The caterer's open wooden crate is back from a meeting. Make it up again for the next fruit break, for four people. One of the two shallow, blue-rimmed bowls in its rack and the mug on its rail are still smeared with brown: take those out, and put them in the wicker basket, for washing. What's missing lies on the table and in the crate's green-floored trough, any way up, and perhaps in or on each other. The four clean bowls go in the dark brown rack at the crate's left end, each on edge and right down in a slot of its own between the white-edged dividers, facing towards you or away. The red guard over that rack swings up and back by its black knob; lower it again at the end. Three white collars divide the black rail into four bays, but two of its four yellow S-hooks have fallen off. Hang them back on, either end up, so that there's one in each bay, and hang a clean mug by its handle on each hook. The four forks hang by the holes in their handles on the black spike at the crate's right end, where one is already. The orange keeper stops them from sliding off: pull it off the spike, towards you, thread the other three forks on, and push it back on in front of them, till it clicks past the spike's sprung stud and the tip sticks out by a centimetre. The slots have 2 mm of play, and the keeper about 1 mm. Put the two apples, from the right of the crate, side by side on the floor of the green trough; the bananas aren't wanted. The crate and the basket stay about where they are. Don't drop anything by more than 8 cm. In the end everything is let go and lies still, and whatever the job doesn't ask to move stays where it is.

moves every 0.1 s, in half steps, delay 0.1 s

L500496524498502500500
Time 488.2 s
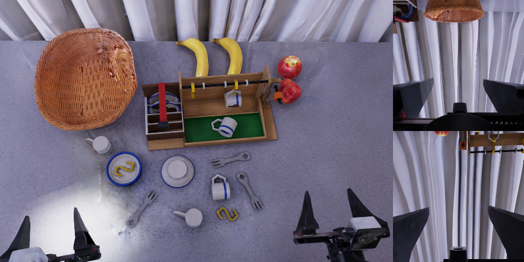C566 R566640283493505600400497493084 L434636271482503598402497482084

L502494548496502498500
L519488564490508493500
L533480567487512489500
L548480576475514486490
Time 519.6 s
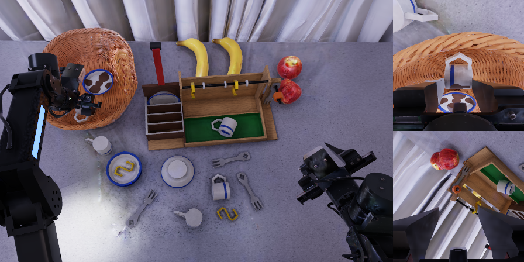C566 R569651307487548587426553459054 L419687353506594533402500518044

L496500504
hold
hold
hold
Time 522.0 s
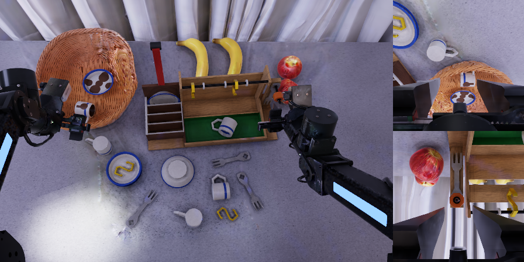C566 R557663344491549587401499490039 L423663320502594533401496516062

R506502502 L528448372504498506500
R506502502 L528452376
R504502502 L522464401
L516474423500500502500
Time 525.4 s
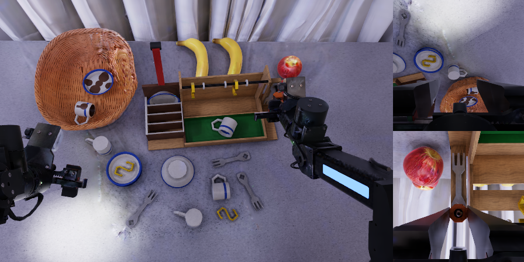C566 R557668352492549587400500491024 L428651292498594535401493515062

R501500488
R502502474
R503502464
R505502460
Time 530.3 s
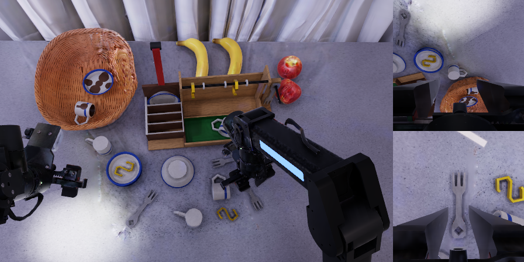C566 R540690292515595471410501456028 L428651292498594535401493515062

hold
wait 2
R502516494
R505532488
R507538486
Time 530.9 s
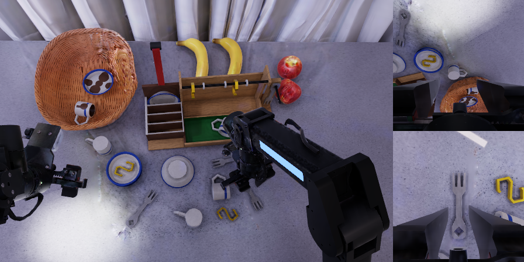C566 R540692291515595471410501456028 L428651292498594535401493515062

R505534490
R502528494
R502526496
R502516498
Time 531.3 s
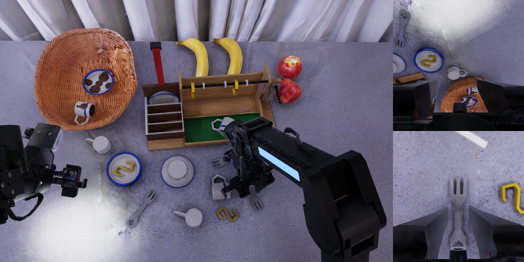C566 R541697289515595471410501456028 L428651292498594535401493515062

R502508500
R502504500
hold
hold
hold
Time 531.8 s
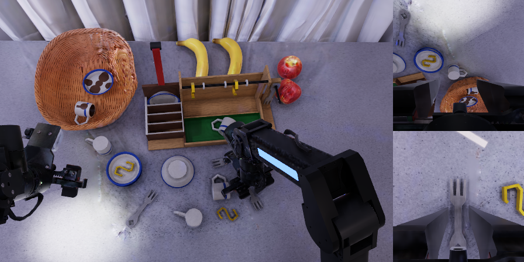C566 R541698289515595471410501456028 L428651292498594535401493515062

hold
R502504500498500500472
R502504500498500500472
R494504496498502504485
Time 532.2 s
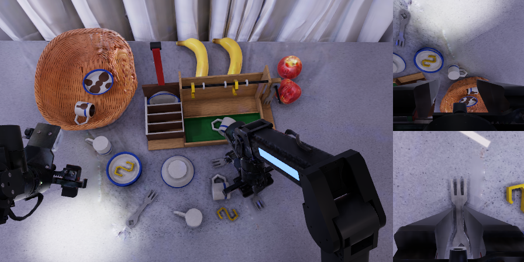C566 R543698290517595472410503456010 L428651292498594535401493515062

R490502495498500504491
R490502495498500504491
R490502495498500504491
R490502493
R490502493
R490502495
R490502495
R490502495
R490502493
R490502493
R490502495
R490504495
R490478495
R490452495
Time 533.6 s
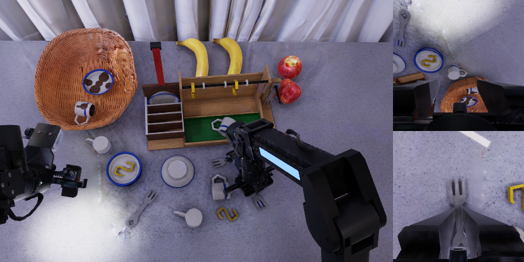C566 R542698290516595472410503456010 L428651292498594535401493515062

R496428504506504506491
R507414519515506507491
R519430542537512513491
R526452556551518518491
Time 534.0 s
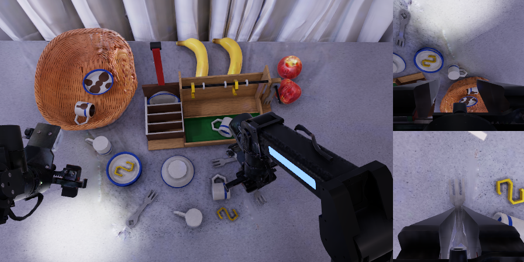C566 R542686292509598481408500460010 L428651292498594535401493515062

R528464576566520523491
R527466590576522524491
R527466598582520524491
R526466602585520523491
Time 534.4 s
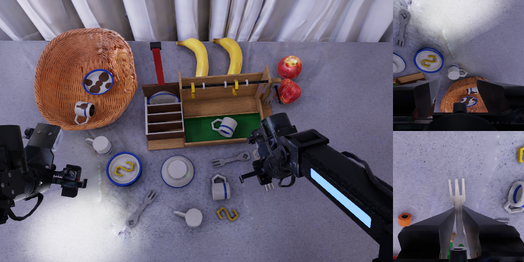C566 R548682304495597522404501473010 L428651292498594535401493515062

R528466604587518521491
R528464606589516519491
R528460608591516517491
R528458606593514515491
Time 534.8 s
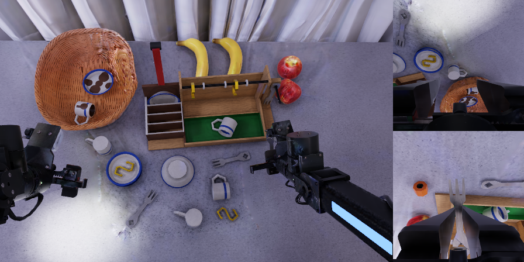C566 R554682320490574566401501484010 L428651292498594535401493515062

R526464600585512513491
R523466594577510512491
R514478583556506508491
R505492569536504505491
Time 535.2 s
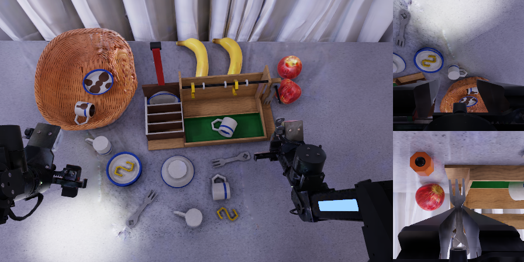C566 R558683335491542590401500490010 L428651292498594535401493515062

R500488546520502502491
R500484522512502501491
R501480512508502501491
R501482510506502500491
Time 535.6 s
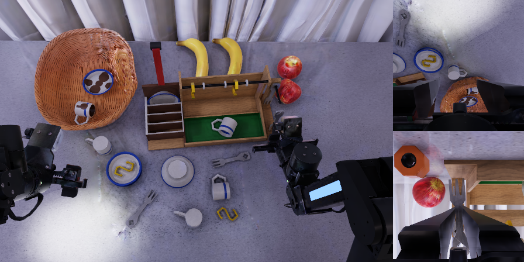C566 R558683339491535593400500490010 L428651292498594535401493515062

R501484508
R503486508
R502488506
R502488504
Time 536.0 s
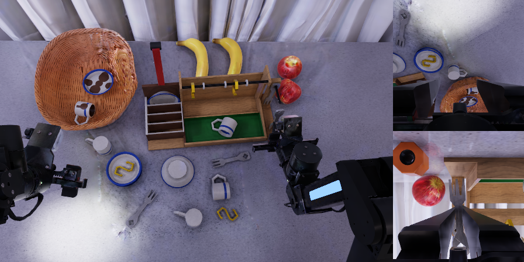C566 R558683340491535593400500490010 L428651292498594535401493515062

R502492504
R502496502
hold
hold
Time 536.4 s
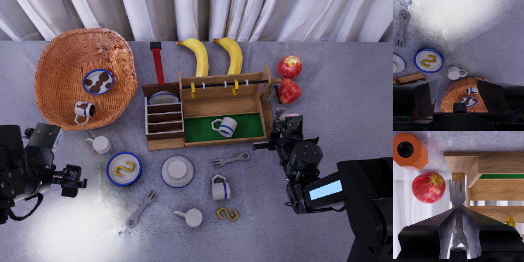C566 R558682341491533594400500491010 L428651292498594535401493515062

hold
R499500508502504504491
R499498516501506508491
R496500520501508510491
R497504518499508510491
R497508508496504506491
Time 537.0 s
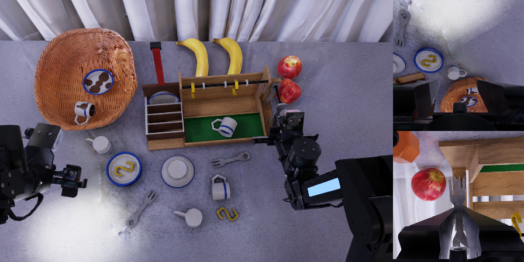C566 R558680344494531595400495495010 L428651292498594535401493515062

R500510502
R500510498
R500504500
R500506500
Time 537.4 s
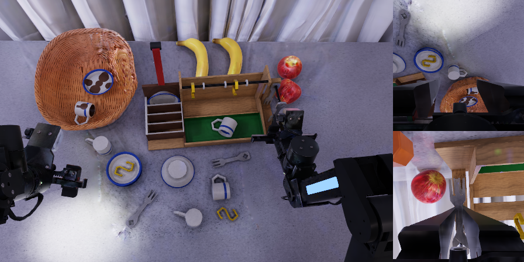C566 R558681344494532595400494496010 L428651292498594535401493515062

R500504500
hold
hold
hold
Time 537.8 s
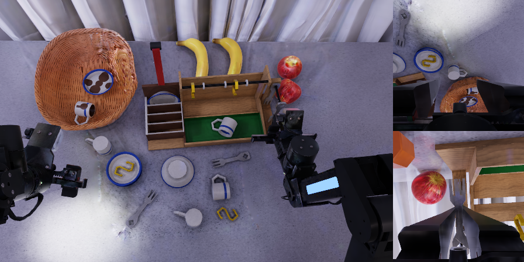C566 R558681344494532594400494496010 L428651292498594535401493515062

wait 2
R497502508
R497502516
R496504520
R497504518
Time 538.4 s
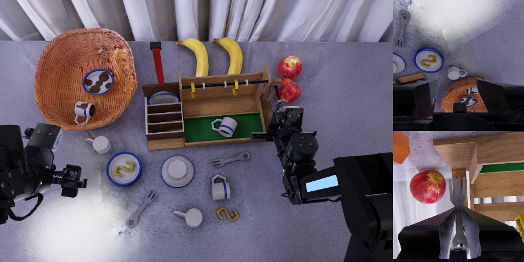C566 R558681347494532595400494496010 L428651292498594535401493515062

R496504524
R496502532
R495504536
R495504536
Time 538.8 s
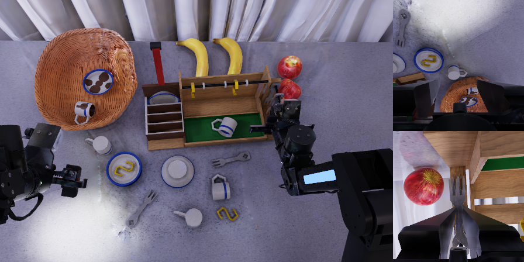C566 R557680353494532595400494496010 L428651292498594535401493515062

R495506534
R496508530
R499510516
R500508504
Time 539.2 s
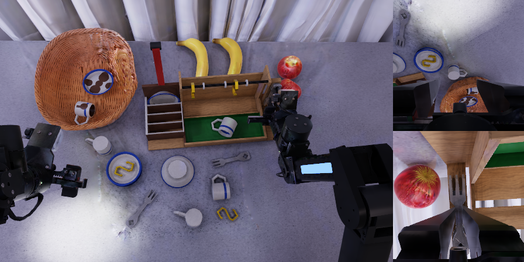C566 R556681359494532595400494496010 L428651292498594535401493515062

R500506500
hold
hold
hold
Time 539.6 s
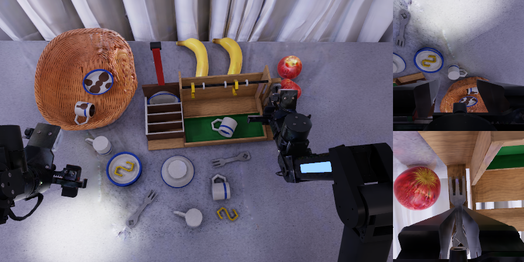C566 R556681359494533594400494496010 L428651292498594535401493515062

hold
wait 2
R500500498502500500514
R500500498502500500514
R500498500502500500511
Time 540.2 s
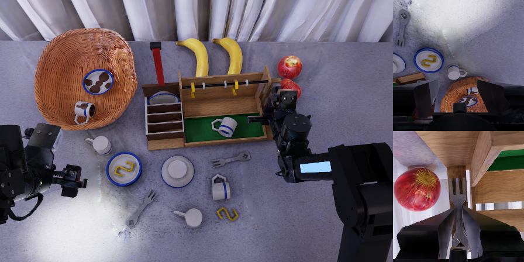C566 R556681359494532595400494496021 L428651292498594535401493515062

hold
R502496476
R502488454
R501476440498500504500
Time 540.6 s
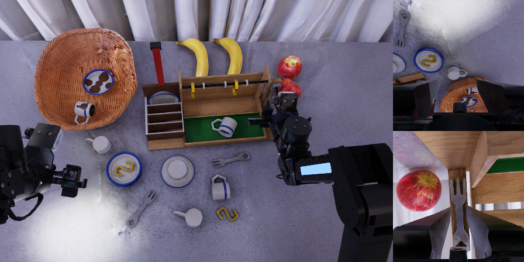C566 R557682354494534594400494496022 L428651292498594535401493515062

R497466438497500508500
R486478443482504527500
R476492450465506543500
R464506447445512560500
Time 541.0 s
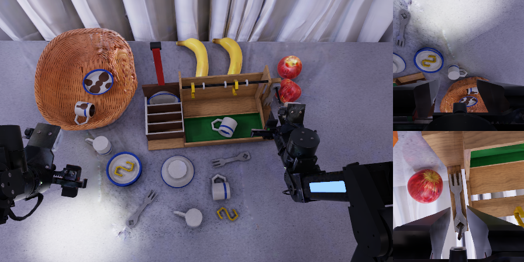C566 R555677344491541591402480499022 L428651292498594535401493515062

R459516439431516569500
R455520434422526570500
R455518432417534566500
R455520432413540558500
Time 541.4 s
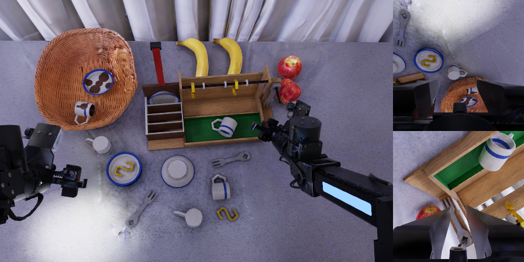C566 R547679333479570568420448529022 L428651292498594535401493515062

R457518433410546553500
R459520435406552543500
R461524437401554535500
R460528441402554521500
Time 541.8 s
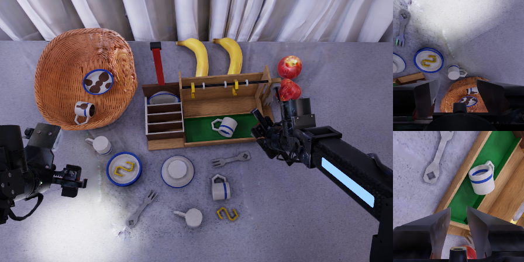C566 R538682324470590530451458576022 L428651292498594535401493515062

R464530447405552513500
R469538456429538505500
R477542462452524500500
R488526477476512498500
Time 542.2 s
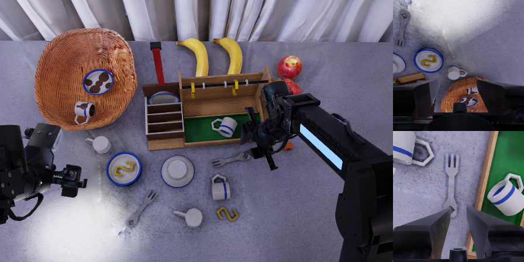C566 R532688318468595496474495596022 L428651292498594535401493515062

R495506488488504499500
R502496494
R503498492
R503500490
